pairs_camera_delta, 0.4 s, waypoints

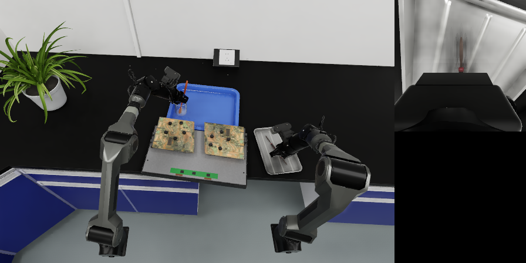R 352 87 974, -11 34 93, -92 33 -23, 25. L -66 -154 1025, 57 8 82, -71 -45 54, 35. Camera 866, 1 -57 -82

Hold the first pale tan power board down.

R: position x=+0 y=-1 z=-1 rotation rx=+0.1 ry=+0.0 rz=+0.0 grip=+1 | L: position x=-8 y=-32 z=-24 rotation rx=+5.3 ry=-0.5 rz=-2.3 grip=+1
